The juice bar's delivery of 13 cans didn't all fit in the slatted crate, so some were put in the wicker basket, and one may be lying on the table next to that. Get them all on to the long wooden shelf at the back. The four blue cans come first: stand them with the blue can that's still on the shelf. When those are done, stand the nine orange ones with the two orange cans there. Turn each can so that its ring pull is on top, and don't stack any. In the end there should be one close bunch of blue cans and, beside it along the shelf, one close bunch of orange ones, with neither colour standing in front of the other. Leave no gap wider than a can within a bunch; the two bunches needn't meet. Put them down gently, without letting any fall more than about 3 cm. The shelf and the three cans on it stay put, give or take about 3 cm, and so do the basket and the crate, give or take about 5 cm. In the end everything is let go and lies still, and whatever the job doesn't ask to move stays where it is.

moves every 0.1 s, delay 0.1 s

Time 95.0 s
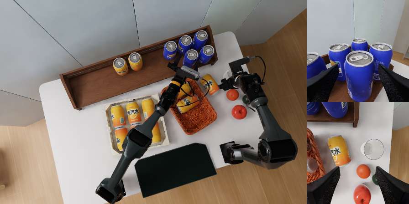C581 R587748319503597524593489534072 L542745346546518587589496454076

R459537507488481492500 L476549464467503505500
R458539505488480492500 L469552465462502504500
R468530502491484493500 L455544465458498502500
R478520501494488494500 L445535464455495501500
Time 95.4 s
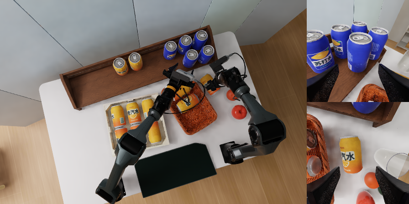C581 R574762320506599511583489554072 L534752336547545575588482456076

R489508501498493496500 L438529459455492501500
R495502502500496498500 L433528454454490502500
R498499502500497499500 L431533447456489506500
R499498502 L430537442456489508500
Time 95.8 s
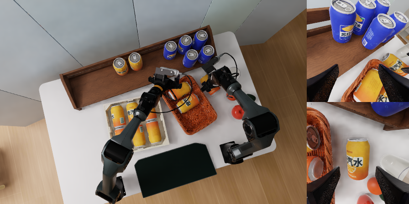C581 R571764320508599509580488558072 L517752326543569558590466474076

R499498502 L429540438458489511500
R499498501 L429541435460489513500
L429538433462488515500
L429535432463488517500
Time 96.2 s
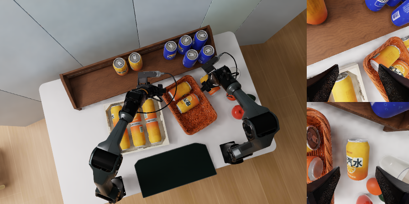C581 R571764320508599509580488559072 L496756310530590531595468500076

L435530436467489516500
L441526441470490516500
L456521452476492512500
L467518462481495509500
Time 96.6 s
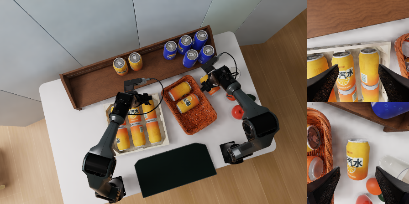C581 R571764320508599509579488560072 L475761293513599505597486520076

L480516472486497506500
L487515478489498504500
L491515481491499503500
L492515483491500503500
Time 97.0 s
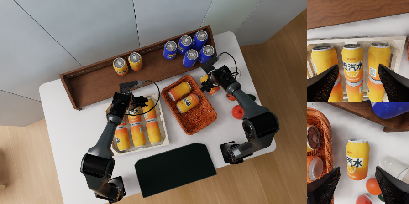C581 R571764320508599510579488560072 L473761290511599501597489522076

L492515483492500503500
L492515484492500503500
L494513486493500503500
L496509491495499502500
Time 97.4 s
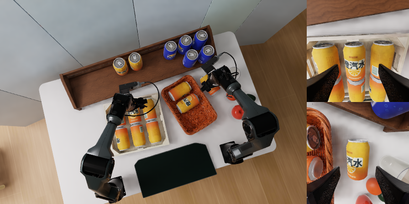C581 R571764320508599510579488560072 L471763287509600497597492523076

L498506495497500501500
L499504498
hold
hold
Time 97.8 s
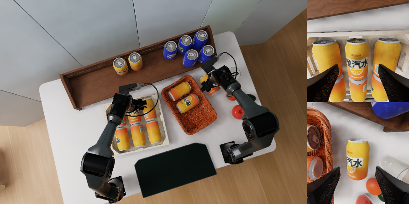C581 R571764320508599510579488560072 L471764286508600495597493523076

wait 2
L501508499497500500500
L500517498495500501500
L501529497493500502500
L501536498492500502500
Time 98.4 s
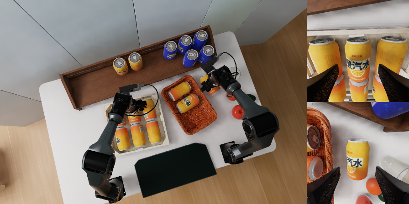C581 R571764320508599510579488560072 L470768284507599490597496524076

L501532500495500501500
L501526502498500500500
L502519504
L502517503
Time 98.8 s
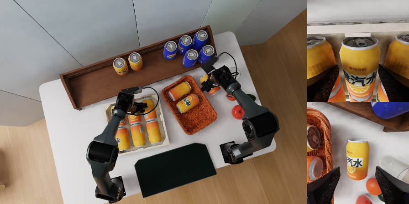C581 R571764320508599510579488560072 L470780282505598482597499524076

L502511502
L501505502
L501501503501500500460
L501501503501500500460
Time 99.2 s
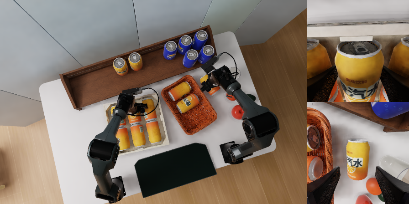C581 R571764320508599510579488560072 L471783282506598482597499524066

L501493504501500500460
L501485505502500499460
L501471505503500499460
L501457504504500499490
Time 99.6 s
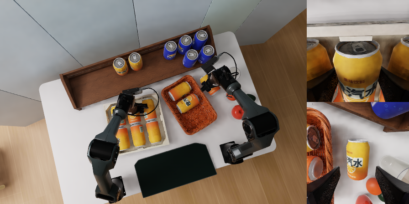C581 R571764320508599510579488560072 L471782281505598481597499524066

L501453505505500499490
L502456507506500498490
L503470506505500499490
L504480505504500499490
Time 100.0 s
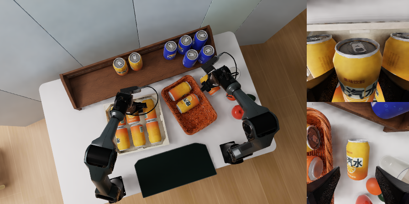C581 R571764320508599510579488560072 L470773282506598484597498524066

L504485504503500499490
L504486505503500499490
L504486505503500499490
L504486505504500499490
L504489505503500499490
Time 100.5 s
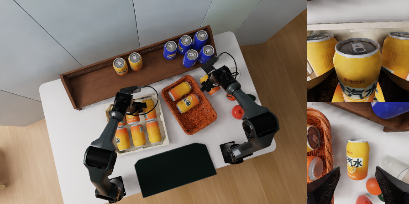C581 R571764320508599510579488560072 L470770282506599485597498524066

L503493503
L501497502
hold
hold
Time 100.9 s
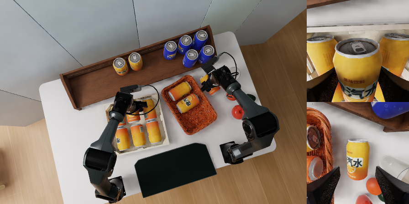C581 R571764320508599510579488560072 L471768283506599486597497523066

hold
R501509501498500502506 L499498507503497499490
R503517503495501505506 L497495513506494498490
R503530504495501506500 L491487532516487496490
R503538506496502507500 L484481548524480493490
R501536506498502506500 L472473563532475492490
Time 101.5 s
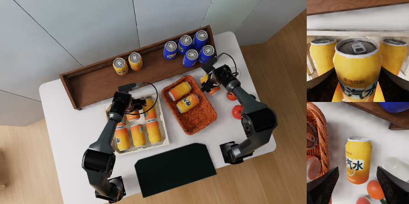C581 R572770320506600504579493561077 L469766288509600495595493531066

R501531504499502504500 L463469569536473492490
R500524501500502503500 L452468569538477495490
R500521501501502502500 L444468569540482499490
R500514500501502502500 L438472565542492507490
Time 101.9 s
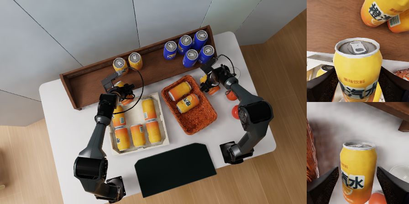C581 R572780321503600502579496562077 L455756311510591540581469550066

R501508500 L436474562543499513490
R501504499500503502460 L448479553542509519490
R502504499500503501460 L460484546539517523490
R501504499500502501460 L480491535535523525490
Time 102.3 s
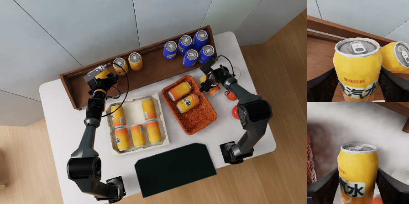C581 R572782322502600503579496562066 L437751327499571570586465536066

R501503499500502501460 L494495527533527525490
R501496500500502501460 L506493520534526523490
R501488500 L513489516535526520490
R501474500 L515486511533521515490
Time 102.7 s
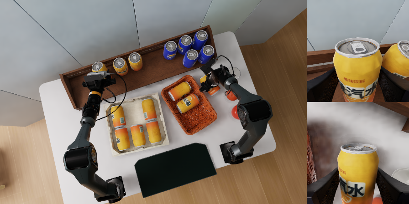C581 R572782322502600503579497561066 L434753335509544590599486497066

R500460500 L513484507531516511490
R500455501 L509492504523510506490
R499456505503500501490 L505500502517506503490
R498469505504499501490 L503502501511503501490
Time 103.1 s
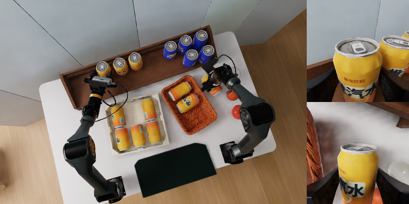C581 R573773320502600500580498560066 L437754337518525595598497482066

R498479504503499501490 L502499500508502500490
R498484505 L501494501507501499490
R498486504 L500494501506501499490
R499486505 L500494501505501499490
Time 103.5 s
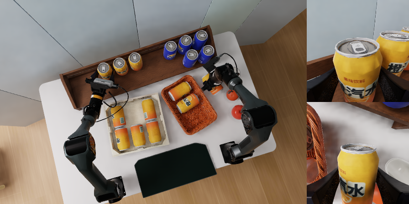C581 R573771320502600501580498560066 L438756337520522595598498480066

R499486505 L500494501505500499490
R499488505 L500494500505500499490
R499492504 L500494500505501499490
R499496502 L500494500504500499490
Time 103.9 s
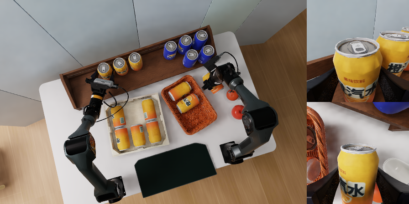C581 R573768322501600503580497560066 L438756337520521596598499480066

L499494500503500499490
L500495500
L500495500
L500496500
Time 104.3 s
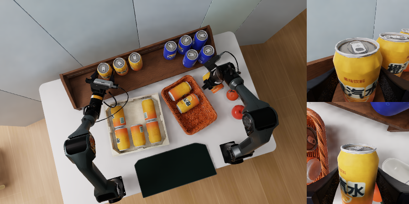C581 R573768322501600503580497560066 L438755337520519596598498480066

L499498500
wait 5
R498499500502497500490 L501501500
R496497501504494500490 L501503501
R489492503509486499490 L501503501500500500514
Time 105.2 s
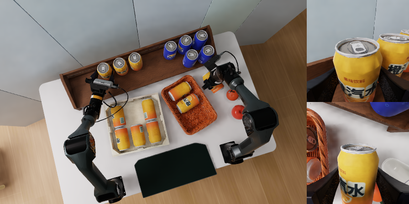C581 R572767322501600504579497561066 L438755337520518596598498480066

R482489504513478499490 L501503501500500500511
R471484506519470499490 L501503501500500500509
R463479508524465499490 L501510499497500501500
R453473508528463501490 L500516492494500501500
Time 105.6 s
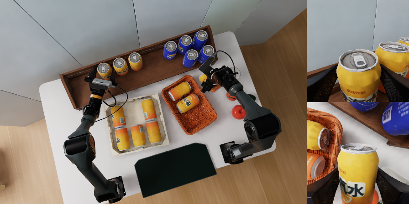C581 R565762322497598520559485579066 L437750338520512597598499480076

R446469508530464503490 L499517486492500501500
R439463507531467507490 L497511475491500501500
R434459506531470511490 L495506467491500501500
R430454505530477517490 L495515469484499502500
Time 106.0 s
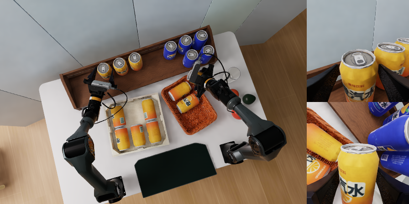C581 R550754322482589542531465588066 L437748334520514597598499480076

R428450504528482522490 L496525475479498503500
R428445505524489528490 L498535482470494504500
R429441506521494533490 L498541485464492504500
R433437508516500538490 L501538485461489503500
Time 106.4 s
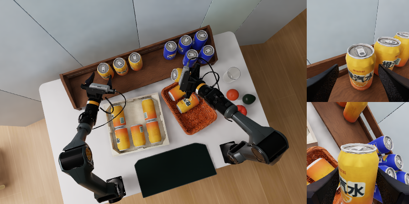C581 R525738322452566558525447581066 L435751327514536592599499485076

R436435511513504542490 L500532485461486503500
R443439518508509545490 L503525477461484501500
R450442525506513546490 L507523469460483500500
R462454533504518545490 L514526454457483498508
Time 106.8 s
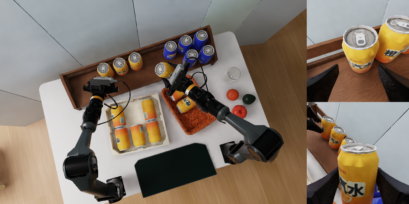C581 R507724325435540565548455576066 L436755324502565576600499499076

R473464538502521542490 L518528442455484498508
R486484545502525537490 L523529427452486498500
R494499548502528533490 L527528418451487498500
R499521547504529525490 L527522416454490498500
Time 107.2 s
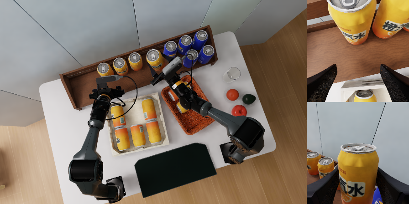C581 R496719339444514581580487558066 L444761305494594535598500518084

R501538545505528520490 L525516419457493499500
R497547535507520513490 L518511436467495500500
R493549526508514509490 L512507451475497501500
R492541516509508506490 L505507468483498501500
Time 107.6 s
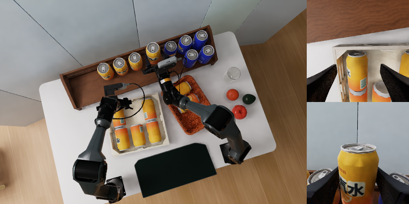C581 R494740352464508593593499536066 L451763287495600502597504523084

R492531509509504504490 L501507479489499501500
R495516504509502504490 L499508485491500502500
R497505502509501504490 L499508486492500502500
R498495501509501504490 L499508487492500502500
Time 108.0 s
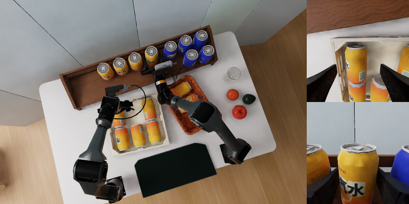C581 R492753354467507594594499533066 L452762285496600499597504524084

R498493500508500503490 L499508487493500502500
R499493499507500502490 L499507489494500502500
R499493499506500501490 L499504493496500501500
R499493499506500501490 L499503495
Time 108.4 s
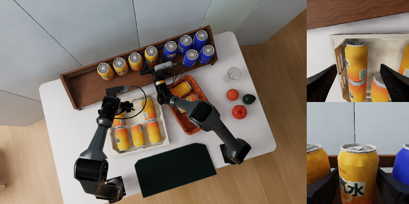C581 R492753355467504594594500533066 L452764282495600494597506524084

R500493499505500501490 L499502497
R500493499505500501490
R500493499505500501490
R500493499505500501490
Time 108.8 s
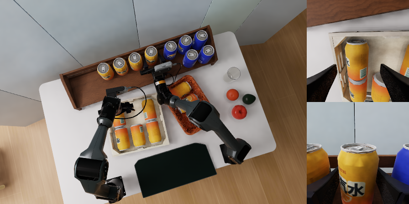C581 R492753355467502594594499533066 L452764282495600493597507524084

R500493499503500501490
R500494499
R500494500
R500495500
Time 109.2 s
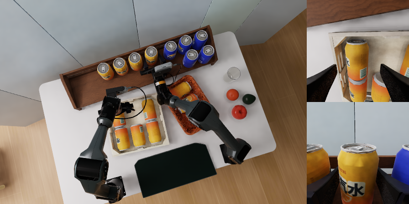C581 R492753355467500594594499533066 L452764282495600493597507524084

R500497500
R499497500
R500497500
R500498500
R500498500
R500498500
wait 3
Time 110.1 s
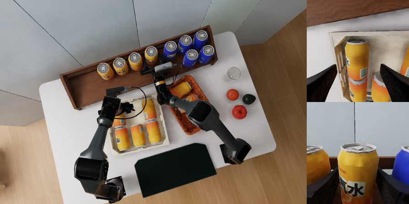C581 R492752355467500594594499533066 L452764282495600493597507524084

hold
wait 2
R500503500 L499509499497500501500
R500506500 L498518497494500501500
R500506500500500500514 L496530496492499501500
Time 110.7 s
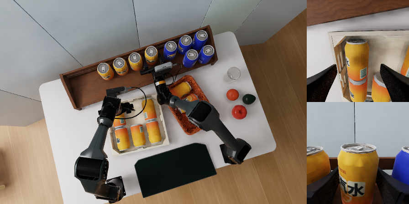C581 R492752355467500594594500533066 L452767281494599490597508523084

R500506500500500500511 L494536496491499502500
R499506500500500499508 L495533498494499502500
R499514499497500498500 L496527500497500501500
R501522492493499496500 L497520502
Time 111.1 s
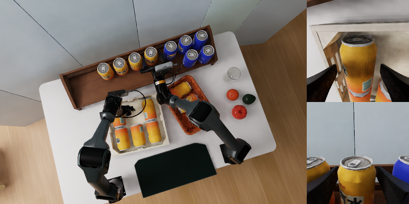C581 R492747355468493594595501532076 L450778278493598479597512523084

R504525486492499495500 L497518501
R510520475488498494500 L498511500
R516514466485498494500 L499506501
R519518466478496491500 L499502501500499501460
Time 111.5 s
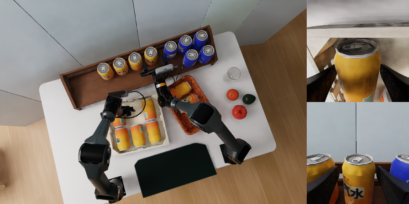C581 R494746348466499594594499534076 L450782277493598480597511523084

R518525469471494488500 L499502501500499501460
R504529465470484480500 L499501502500499501460
R491530458472475475500 L499501502500499501460
R486528449478466470495 L499494502501499501460
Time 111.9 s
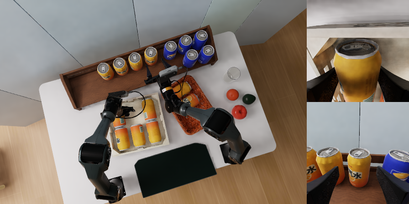C581 R495745337455527585588497548076 L450783277493598480597512523066

R486526444483462467495 L499486503501500500460
R497528441489460464500 L500472502502500500490
R506531440492460462500 L500458502504501500490
R521535443494463460500 L501454504505501499490
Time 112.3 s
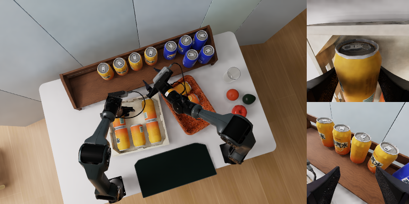C581 R491745321437549561560481577072 L449780277493598479596512524066

R532538446495465459500 L502458505506501498490
R545540451495468459500 L503471504505501498490
R553541455495471459500 L504481502503502499490
R563541460495473459500 L504487502
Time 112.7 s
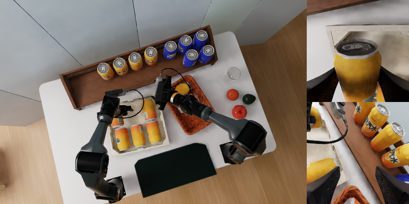C581 R499750305442573537515465592072 L448771278492598483596512525066

R570540463495475458500 L504489502
R577536466494477458500 L504489502
R582531469493479458500 L504489502
R578525474493483462500 L503490503
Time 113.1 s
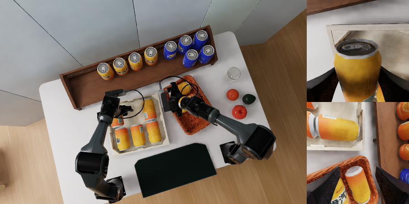C581 R521758295471593524469467589072 L449770278492598483596512524066

R573520477493486466500 L502493503
R557516482493491473500 L501497502
R545514485493495479500
R531513488494498486500
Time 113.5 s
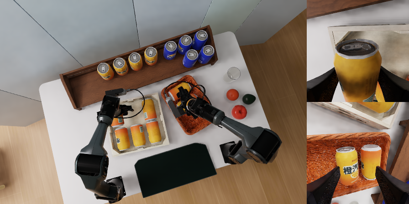C581 R536759292491597521450478584072 L449768278493599485597511523066

R523512489494500490500
R518512490494501493500
R517512490494502493500
R516512490494502493500
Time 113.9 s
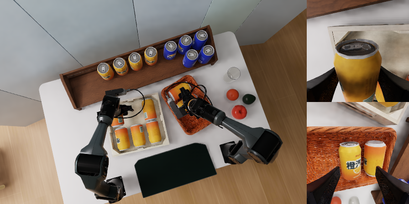C581 R539759292495598521448480583072 L449768278493599485597511523066

R516512490494502493500
R513510491495502494500
R509508494496501496500
R504506496497501498500
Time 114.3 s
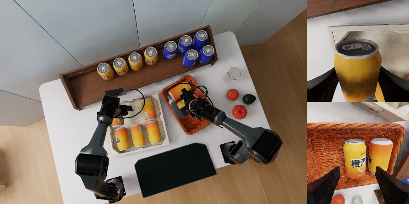C581 R543761290500598518448485584072 L449768278493599485597511523066

R501504498
R500502499
hold
hold
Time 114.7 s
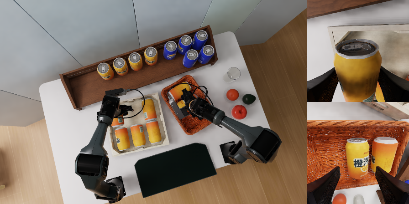C581 R543762290501599517448487584072 L449768278493599485597511523066

hold
hold
R500509501500499500500 L496498505502501501490
R499517503 L491496510504503501490
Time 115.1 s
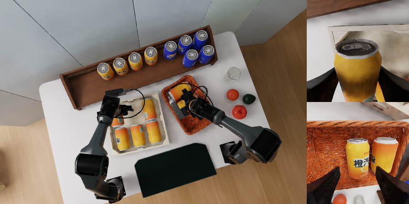C581 R543762289501599516448487584072 L449768278493599485597511523066

R498529506501498500500 L478489523511507504490
R496536509 L466482536517510506490
R496533509 L451471548523514510490
R496527509 L442463555527517513490
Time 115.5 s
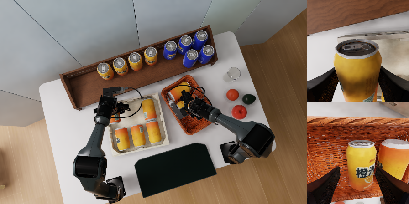C581 R543773290502599515446489584072 L442764286488599498598512515066

R497521507 L437455554527519517490
R498519505 L436449552527519519490
R499512503 L438443548527519521490
R499505503 L440439545528519522490
